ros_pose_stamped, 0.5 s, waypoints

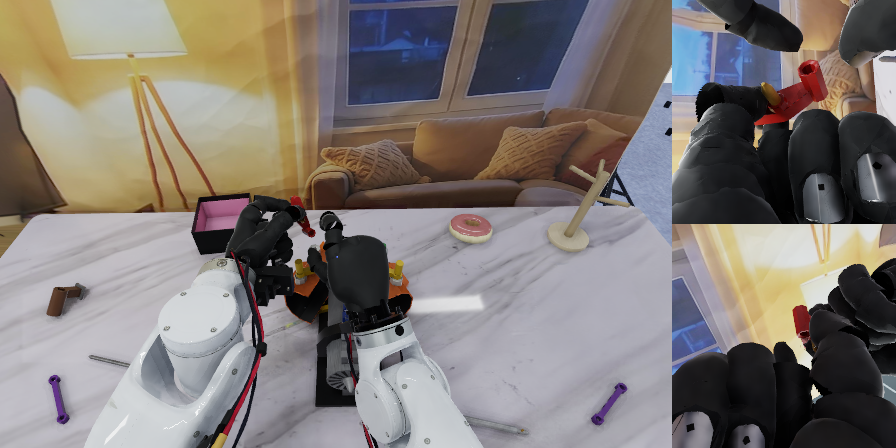R 489 17 277, 66 72 -21, -67 43 -61, 26, tips -56 -111 191, -44 -147 200, -50 -116 104, -25 -109 113, -14 -106 108. L 528 57 309, 68 -68 26, 66 42 -62, 9, tips -13 127 204, -5 132 199, -23 116 122, -2 109 119, 11 106 111. Camera 88 -19 703, 71 2 -70, 1 -100 -2
right_pose: {position: {x: 0.4893, y: 0.0175, z: 0.2768}, orientation: {x: -0.533, y: 0.567, z: 0.050, w: 0.626}}
right_gripper: {position: 0.0263}
right_thumb: {thumb_x: -0.0560, thumb_y: -0.1113, thumb_z: 0.1906}
right_index: {index_x: -0.0444, index_y: -0.1469, index_z: 0.2001}
right_middle: {middle_x: -0.0498, middle_y: -0.1158, middle_z: 0.1037}
right_ring: {ring_x: -0.0254, ring_y: -0.1086, ring_z: 0.1129}
right_little: {little_x: -0.0140, little_y: -0.1064, little_z: 0.1075}
left_pose: {position: {x: 0.5277, y: 0.0572, z: 0.3087}, orientation: {x: 0.029, y: 0.606, z: -0.536, w: 0.586}}
left_gripper: {position: 0.0089}
left_thumb: {thumb_x: -0.0134, thumb_y: 0.1271, thumb_z: 0.2036}
left_index: {index_x: -0.0047, index_y: 0.1322, index_z: 0.1990}
left_middle: {middle_x: -0.0233, middle_y: 0.1162, middle_z: 0.1216}
left_ring: {ring_x: -0.0024, ring_y: 0.1093, ring_z: 0.1191}
left_little: {little_x: 0.0112, little_y: 0.1059, little_z: 0.1112}

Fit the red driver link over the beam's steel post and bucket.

right_pose: {position: {x: 0.4992, y: 0.0296, z: 0.2748}, orientation: {x: -0.532, y: 0.568, z: 0.050, w: 0.626}}
right_gripper: {position: 0.0266}
right_thumb: {thumb_x: -0.0560, thumb_y: -0.1112, thumb_z: 0.1907}
right_ring: {ring_x: -0.0254, ring_y: -0.1087, ring_z: 0.1128}
left_pose: {position: {x: 0.5282, y: 0.0569, z: 0.3093}, orientation: {x: 0.029, y: 0.606, z: -0.536, w: 0.587}}
left_gripper: {position: 0.0000}
left_thumb: {thumb_x: -0.0135, thumb_y: 0.1271, thumb_z: 0.2037}
left_index: {index_x: -0.0047, index_y: 0.1323, index_z: 0.1990}
